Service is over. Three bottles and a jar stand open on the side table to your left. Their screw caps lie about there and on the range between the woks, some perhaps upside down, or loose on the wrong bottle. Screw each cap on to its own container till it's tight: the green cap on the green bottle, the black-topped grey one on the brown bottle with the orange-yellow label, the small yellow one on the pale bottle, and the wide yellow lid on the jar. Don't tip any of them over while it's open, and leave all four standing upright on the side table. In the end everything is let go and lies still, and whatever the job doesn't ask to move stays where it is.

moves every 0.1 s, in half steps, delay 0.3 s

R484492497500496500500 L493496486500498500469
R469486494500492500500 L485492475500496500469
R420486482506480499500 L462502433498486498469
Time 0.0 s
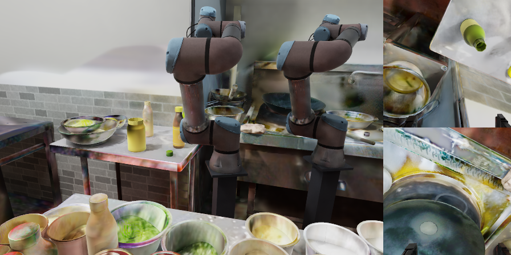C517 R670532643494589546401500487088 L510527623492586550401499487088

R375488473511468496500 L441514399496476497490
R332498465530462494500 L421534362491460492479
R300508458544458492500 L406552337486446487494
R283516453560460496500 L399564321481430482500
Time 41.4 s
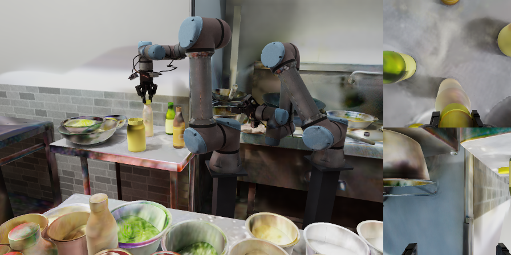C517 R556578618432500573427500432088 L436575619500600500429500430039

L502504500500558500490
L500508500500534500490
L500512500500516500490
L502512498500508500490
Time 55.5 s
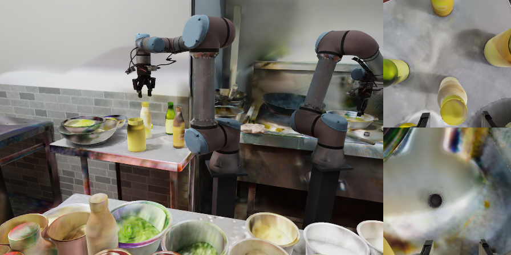C517 R778604662502600501427502432055 L434566610500600500434500425061

R516550499
R509532498
R503520496
R501512496
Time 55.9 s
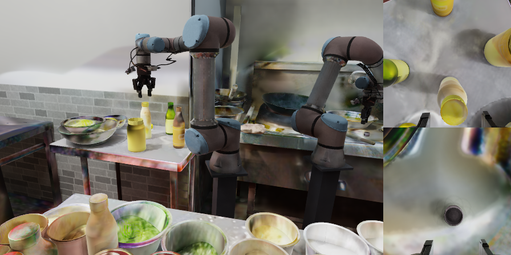C517 R784615663501600500427501432055 L434566610500600500434500425061

R498506498
hold
hold
R498496500
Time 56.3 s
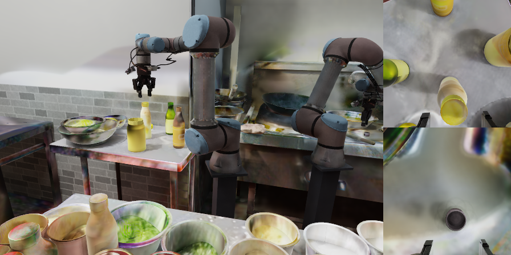C517 R785618663501600500427500432055 L434566610500600500434500425061

R498496500
R498496500
R500496500
R500496500
hold
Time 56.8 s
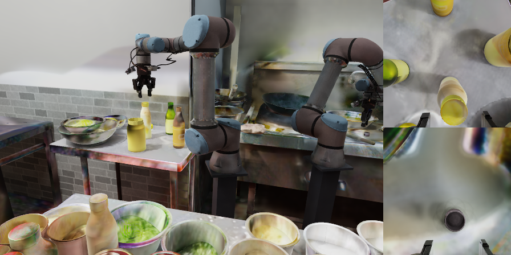C517 R785618663500600499427500432055 L434566610500600500434500425061

hold
hold
hold
hold
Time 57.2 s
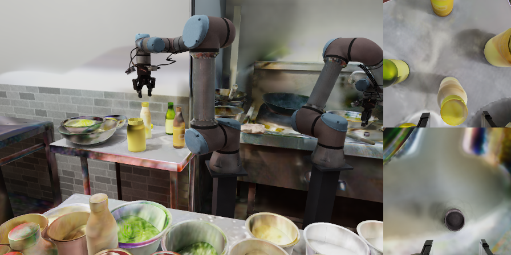C517 R785618663500600499427500432055 L434566610500600500434500425061

R505512495
R511524488
R521546478
R527566469
R524574470
R519574475
R511566484
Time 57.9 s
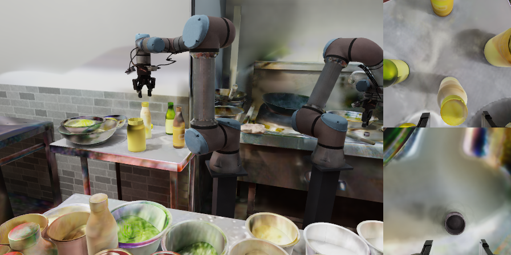C517 R786620662501600500427500432055 L434566610500600500434500425061

R506558489
R503542495
R501530496
R500518498500500502460
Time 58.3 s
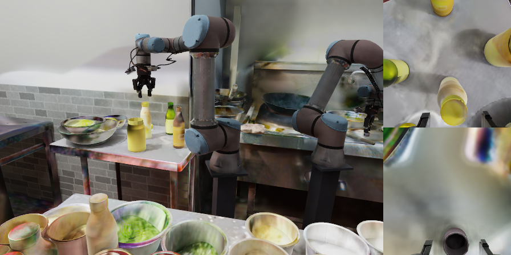C517 R789628659501600500427500432055 L434566610500600500434500425061

R500512498500500502460
R500508500500500502460
R500506500
R500504500500500500460
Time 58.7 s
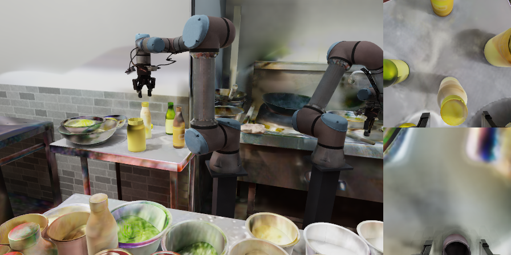C517 R789631658501600500427500432055 L434566610500600500434500425061

R500502500500500500468
R500502500500500500468
R500502500500500500468
R498486500
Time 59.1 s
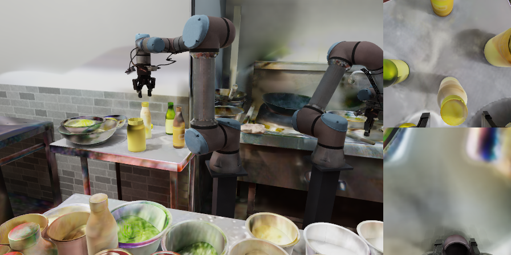C517 R789632658500600500427500432032 L434566610500600500434500425061

R498470500
R498424500
R498378502
R490330508
R479300512500496498490
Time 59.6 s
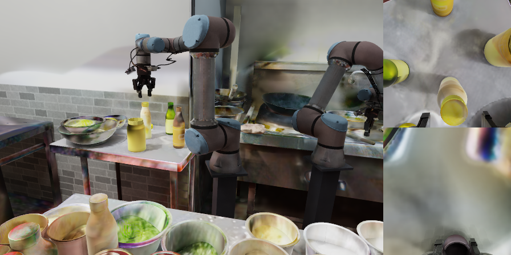C517 R789631658500600499427499432032 L434566610500600500434500425061

R455286522
R433280530
R402290540500502498490
R379300545500510498490
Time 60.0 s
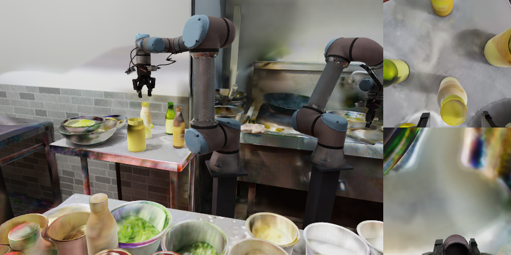C517 R788614659500600499427499432032 L434566610500600500434500425061

R351322550500522498490
R331340552500534498490
R313362549500544500490
R299380546500550500490
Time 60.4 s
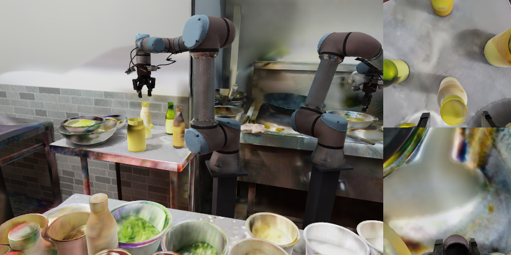C517 R778590663500600499427499432032 L434566610500600500434500425061

R289394538500554500490
R282404532502556498490
R275414525505556497490
R274418519509558494490
